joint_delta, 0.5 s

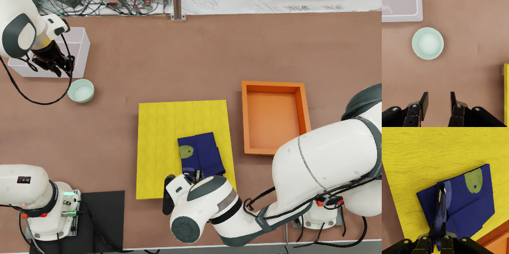R joints 81 7 19 -130 -33 118 39, 26 -55 154, 49 -13 -86, 86 -10 50, 12. L joints -2 -25 -12 -139 -5 114 -7, 400 418 312, 0 1 -100, -9 -100 -1, 36. Camera -159 -10 1099, 39 -2 -92, -4 -100 1

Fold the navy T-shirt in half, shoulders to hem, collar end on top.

R503517501511497499501488 L500500500500500500500501
